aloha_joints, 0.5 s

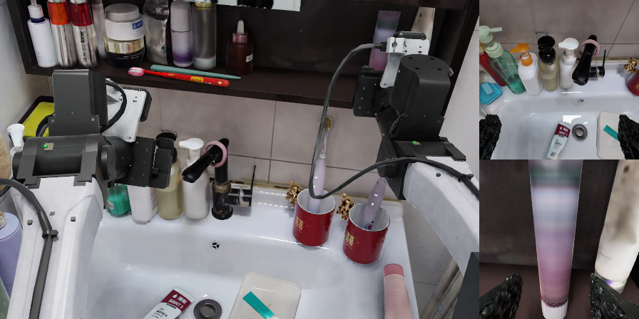R joints 9 79 67 13 3 0, 458 -128 404, 100 9 3, 9 -100 -1, 53. L joints 17 50 65 -49 15 10, 271 230 316, 84 0 -54, -1 -100 -1, 94. Camera -252 0 717, 80 11 -59, 16 -99 3
[0.302, 0.873, 1.135, -0.847, 0.255, 0.173, 1.00, 0.153, 1.371, 1.175, 0.231, 0.054, 0.005, 0.57]

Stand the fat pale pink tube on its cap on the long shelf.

[0.302, 0.873, 1.135, -0.847, 0.255, 0.173, 1.00, 0.161, 1.220, 1.050, 0.254, 0.053, 0.003, 0.58]
